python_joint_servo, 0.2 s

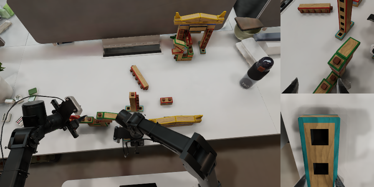R joints 50 116 86 -59 0 -36, 250 -13 27, 1 2 -100, 100 -8 1, 31. L joints 0 70 63 -42 34 48, 323 208 218, 53 -57 -63, -81 -55 -18, 43. Camera 39 -28 903, 46 -1 -89, -7 -100 -2
right.servo_j([0.865, 2.017, 1.504, -1.022, -0.003, -0.625])
right.gripper.move(0.031)
left.servo_j([0.000, 1.216, 1.101, -0.727, 0.590, 0.834])
left.gripper.move(0.043)

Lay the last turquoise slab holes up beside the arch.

right.servo_j([0.864, 2.012, 1.500, -1.034, -0.002, -0.628])
right.gripper.move(0.020)
left.servo_j([-0.001, 1.219, 1.099, -0.726, 0.582, 0.834])
left.gripper.move(0.045)
